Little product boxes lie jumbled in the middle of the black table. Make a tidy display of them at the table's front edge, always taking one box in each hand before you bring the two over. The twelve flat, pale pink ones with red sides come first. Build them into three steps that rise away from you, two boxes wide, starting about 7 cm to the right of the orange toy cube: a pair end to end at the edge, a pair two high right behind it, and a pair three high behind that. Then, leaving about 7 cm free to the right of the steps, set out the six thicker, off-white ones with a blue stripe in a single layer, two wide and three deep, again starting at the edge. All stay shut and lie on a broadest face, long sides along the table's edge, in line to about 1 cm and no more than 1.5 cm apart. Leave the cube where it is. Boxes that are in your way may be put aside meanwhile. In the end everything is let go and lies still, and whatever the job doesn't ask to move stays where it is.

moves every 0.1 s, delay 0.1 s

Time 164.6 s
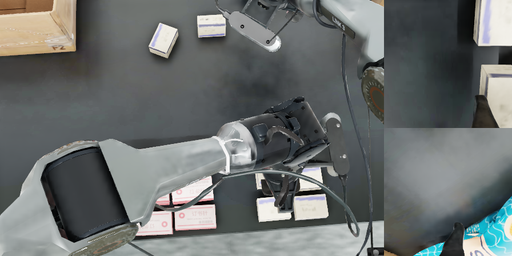C572 R523690371508592538416486552069 L521695292499600499506499400036

R500498501 L500506501
L500505500
L500503500
hold
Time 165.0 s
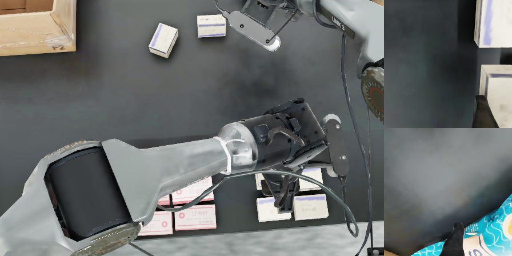C572 R523689371508592539415486552069 L522697292499600499506499400036

hold
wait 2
L500509500
L500518500
L500523500
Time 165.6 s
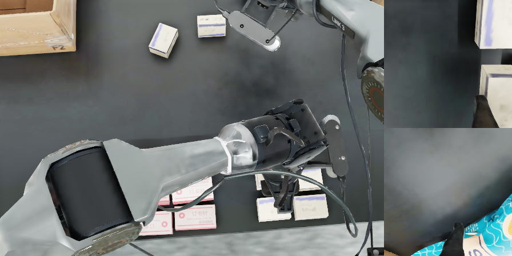C572 R523689371508592539415486552069 L522698292499600499506499400036

L500523500
L501518501
L502514501
L501508501
